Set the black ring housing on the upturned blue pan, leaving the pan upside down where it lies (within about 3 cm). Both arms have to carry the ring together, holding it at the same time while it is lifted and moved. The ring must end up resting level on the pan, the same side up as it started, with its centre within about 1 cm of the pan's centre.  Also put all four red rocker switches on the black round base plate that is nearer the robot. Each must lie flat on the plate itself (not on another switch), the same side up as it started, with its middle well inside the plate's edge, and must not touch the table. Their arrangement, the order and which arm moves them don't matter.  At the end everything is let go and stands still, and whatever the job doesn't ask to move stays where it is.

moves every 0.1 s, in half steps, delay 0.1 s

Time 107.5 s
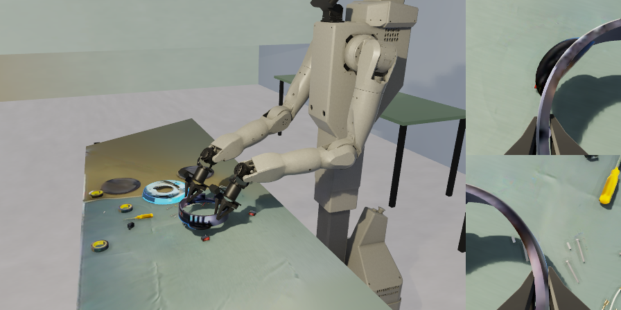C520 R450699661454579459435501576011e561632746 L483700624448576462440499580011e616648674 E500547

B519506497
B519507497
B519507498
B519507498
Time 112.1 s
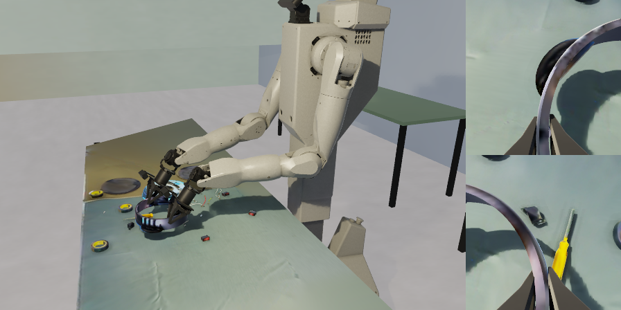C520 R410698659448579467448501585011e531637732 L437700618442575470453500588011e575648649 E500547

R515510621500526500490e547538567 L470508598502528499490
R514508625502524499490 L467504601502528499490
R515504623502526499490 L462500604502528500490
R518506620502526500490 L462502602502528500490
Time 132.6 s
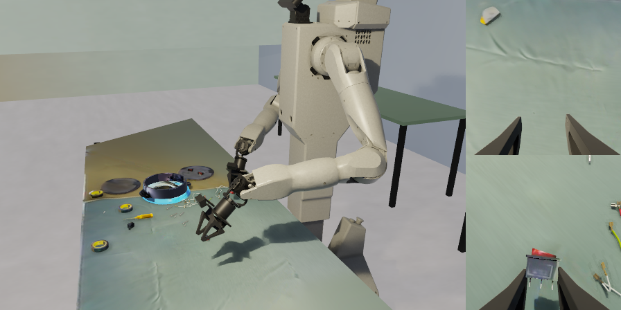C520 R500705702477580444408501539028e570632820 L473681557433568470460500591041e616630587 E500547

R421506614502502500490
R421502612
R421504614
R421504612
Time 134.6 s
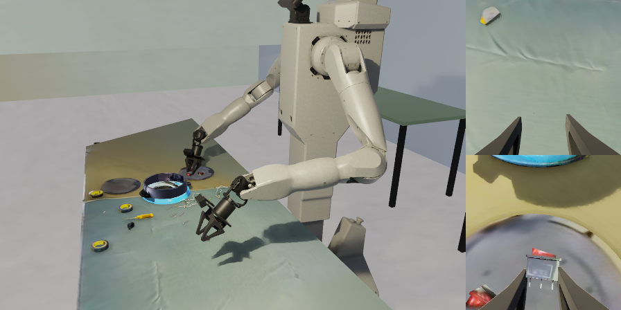C520 R443717780477580445409502541028e547617830 L473681557433568470460500591041e616630587 E500547

hold
hold
R498498501500500500518
R498498500500500500518
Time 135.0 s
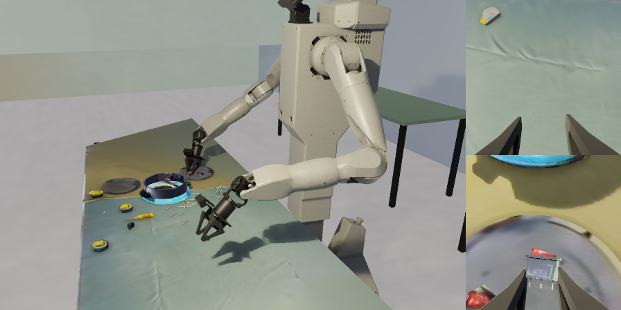C520 R443717780476580445409501541029e547616830 L473681557433568470460500591041e616630587 E500547

R498496500500500500514
hold
R500476500502496500500
R502454500502494500500
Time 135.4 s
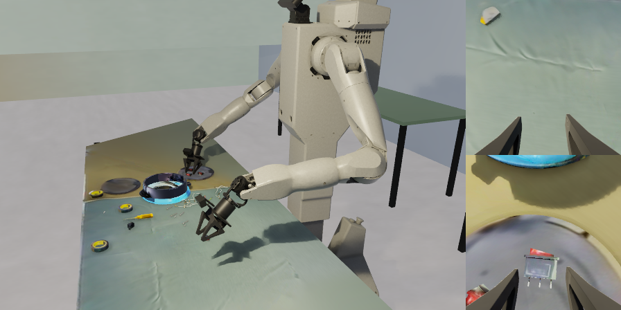C520 R443716781476580445409501541044e547615831 L473681557433568470460500591041e616630587 E500547

R503424488504490501500
R506410477504488499500
R515428438504484499500
R520454408504484499500
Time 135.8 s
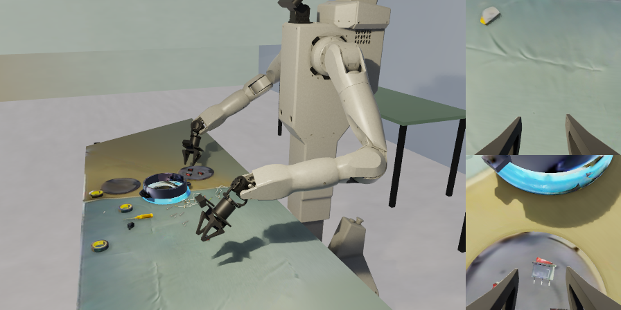C520 R443701777480581446406500534044e546610836 L473681557433568470460500591041e616630587 E500547

R528484375504482499500
R531496357502482499500
R526498352502482500500
R521494353502482500500
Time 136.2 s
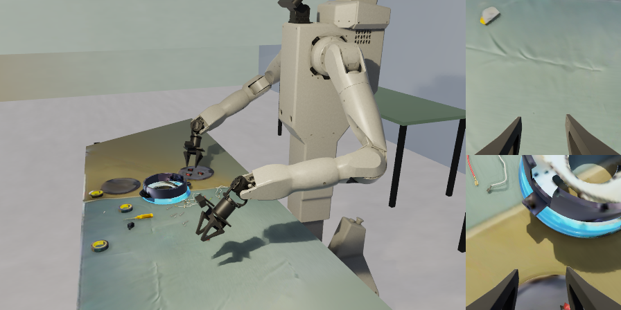C520 R449698755487584447403499523044e544612833 L473681557433568470460500591041e616630587 E500547

R519492354502482500500e474552436
R520490352502482500500e472552429
R524494349502482500500
R528496350502480500500
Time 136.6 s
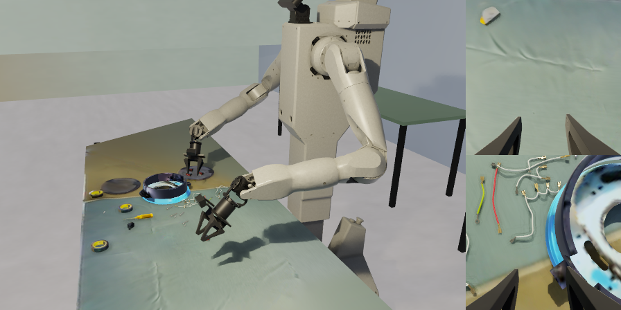C520 R453699729494586449401499510044e538620821 L473681557433568470460500591041e616630587 E500547

R521492353502482500500
R517488356502482500500
R517488356502482500500
R518492358504484501500
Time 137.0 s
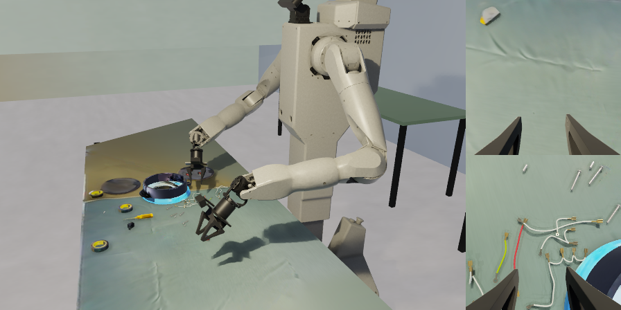C520 R459698701501587451400499496044e531627806 L473681557433568470460500591041e616630587 E500547

R519494363504484501500
R521492363502484500500
R518490368502484500505
R519492373502484499505
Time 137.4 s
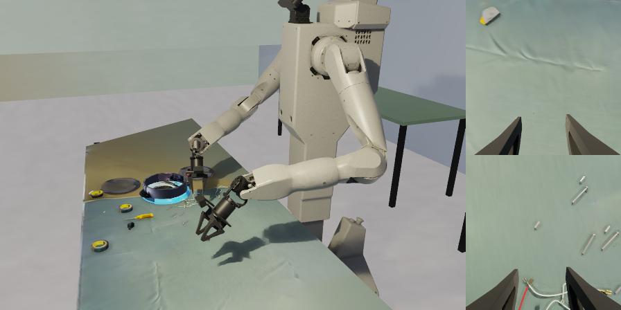C520 R463699676506589455401499484044e523631788 L473681557433568470460500591041e616630587 E500547

R518492377502486499500
R517492379504486501500e479506392
R520492383504486501500
R524494384502486499500
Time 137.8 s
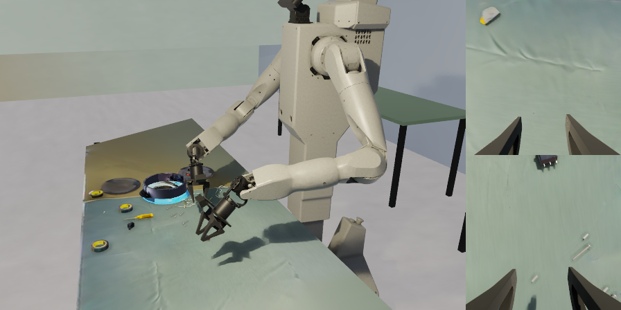C520 R466698654510590458403499474047e517632768 L473681557433568470460500591041e616630587 E500547

R525496389502486499500
R518494391502488500500
R517496395502490500500
R520500400500490500500
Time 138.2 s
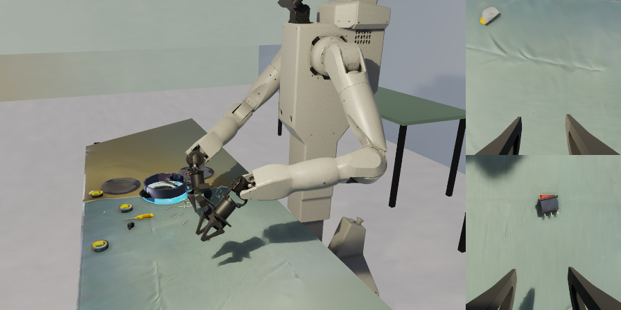C520 R470699634514591462406501466047e515630749 L473681557433568470460500591041e616630587 E500547

R520524418500494500500
R515548438
R510556467
R511556490
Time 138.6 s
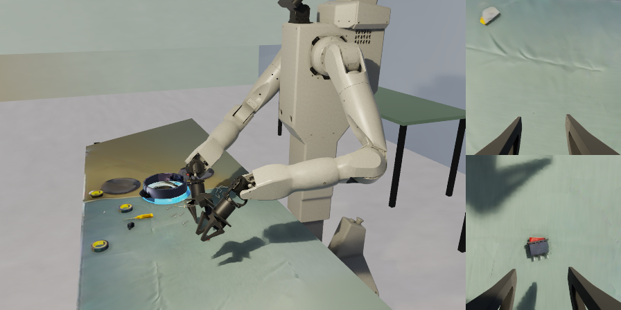C520 R472704619515591462407500463047e516628732 L473681557433568470460500591041e616630587 E500547

R506534499
R504514501
R505502497
R505502497
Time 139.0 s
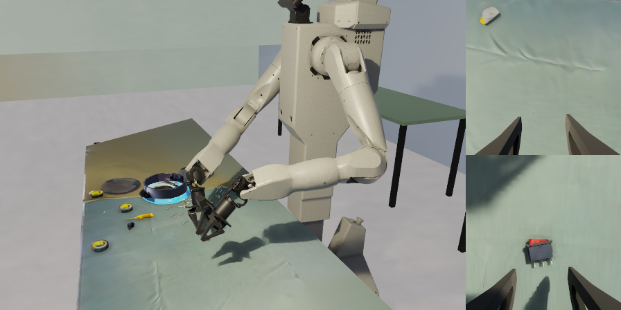C520 R472710620516592463407501464047e518628729 L473681557433568470460500591041e616630587 E500547

R504500499
hold
hold
hold
hold
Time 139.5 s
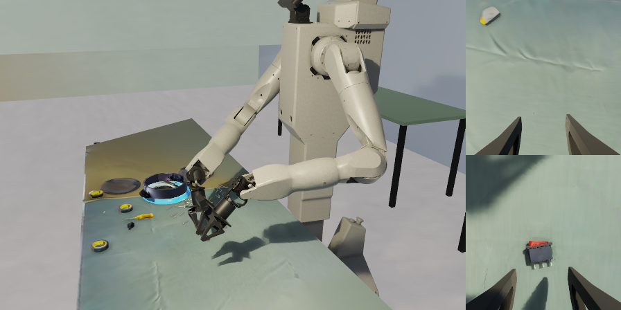C520 R472710619516591463407501463047e518628728 L473681557433568470460500591041e616630587 E500547

R506514491500494500500
R512524484500488500500
R513532481500488500500
R511532480500492500500
R501522488
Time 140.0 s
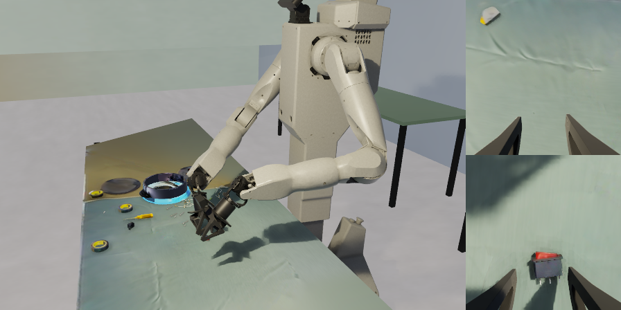C520 R475716617518591464410501457047e520627724 L473681557433568470460500591041e616630587 E500547

R497514495
R497508497
R494508501
R496502499500500500468
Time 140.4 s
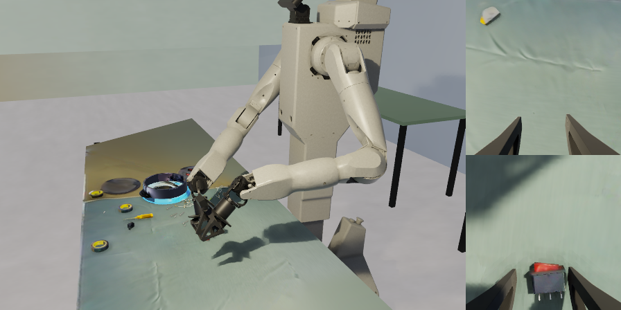C520 R476719616518591464410501457047e521627720 L473681557433568470460500591041e616630587 E500547

R497498497500500500468
R496498499500500500480
R496498499500500500486
R496498499500500500486
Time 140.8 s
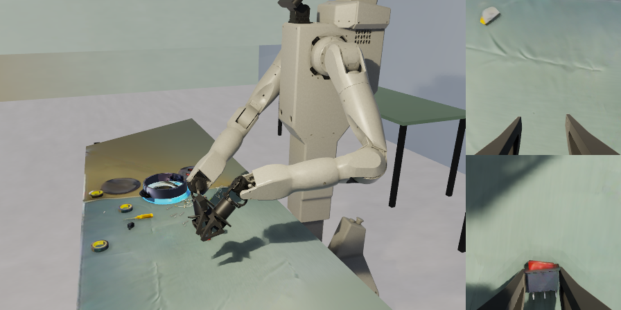C520 R476719616519591464410501457030e521626719 L473681557433568470460500591041e616630587 E500547

R498500500500500500486
hold
Re493496504
Re493496504
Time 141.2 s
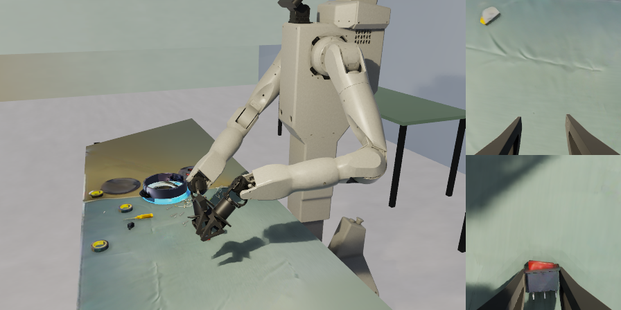C520 R475719616518591464410501456030e521626719 L473681557433568470460500591041e616630587 E500547

R495500503
R497500503
R501482502500504500490
R501460502
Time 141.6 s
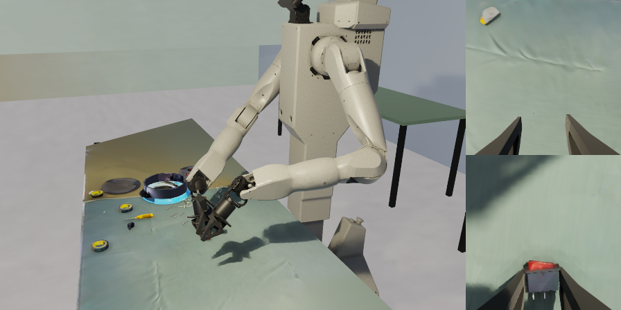C520 R475718616518592464410501457030e520626720 L473681557433568470460500591041e616630587 E500547

R498430508498508500490
R497410514500512500490
R496420542500512500490
R495442565500512500490
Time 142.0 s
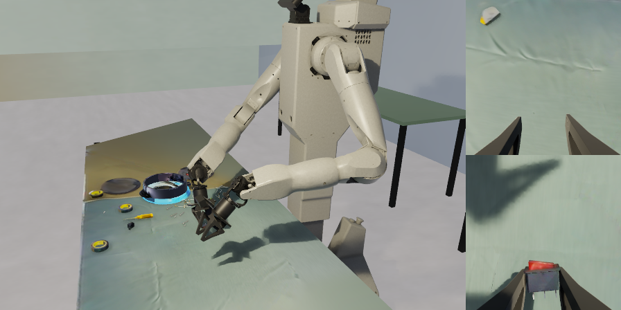C520 R474704618515592463407500463030e516628731 L473681557433568470460500591041e616630587 E500547

R493470589500512500490
R497496604500512498490
R501508614501514496490
R499512615502514499490
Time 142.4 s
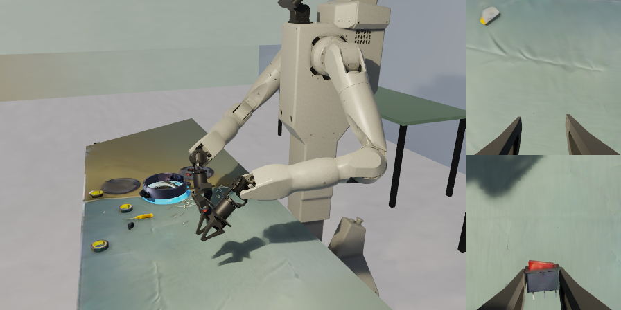C520 R472696633511591461404499471030e515630751 L473681557433568470460500591041e616630587 E500547

R499508615502514499490
R499506615500514498490
R498506619500514498490
R499510623502516499490
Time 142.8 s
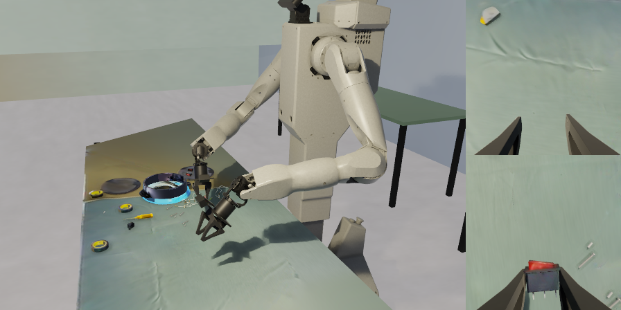C520 R470696655507591460402499481030e519632771 L473681557433568470460500591041e616630587 E500547

R500510626500516498490
R502510626500514498490
R503512630503516497490
R503512632503516497490e553492595
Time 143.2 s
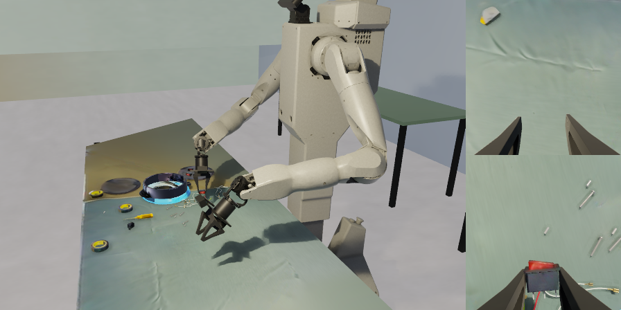C520 R467696679503591459400499492030e526631791 L473681557433568470460500591041e616630587 E500547

R500510634500516498490e557488594
R508512636501516496490
R512516637501516496490
R506510635500516498490
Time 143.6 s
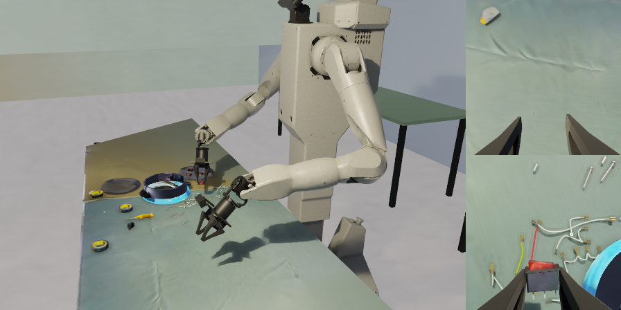C520 R465696705498591460400500505030e535628809 L473681557433568470460500591041e616630587 E500547

R502508636502516499490
R504510637503516497490
R504510635501516496490
R504510635500516498490
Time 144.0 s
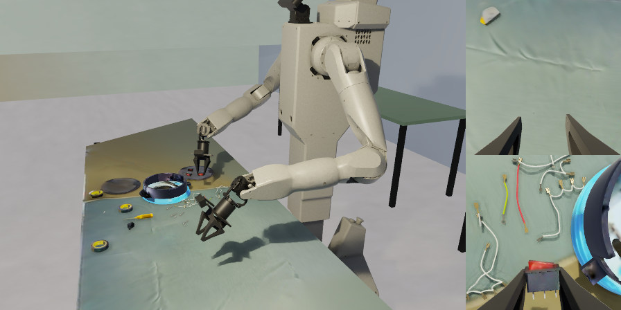C520 R462696732493591460401499517030e544620825 L473681557433568470460500591041e616630587 E500547

R506512635500516498490
R508512634501516496490
R507512633501516496490
R504512637503516497490
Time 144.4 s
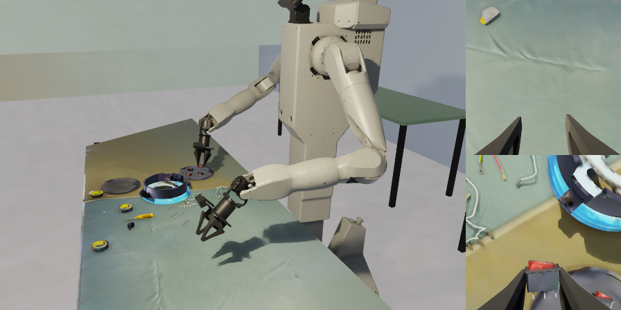C520 R461695757488591460404499528030e552610837 L473681557433568470460500591041e616630587 E500547

R503512639503516497490
R502512636503516497490e530458536
R504520618501512496490e525472525
R509532597499508496490
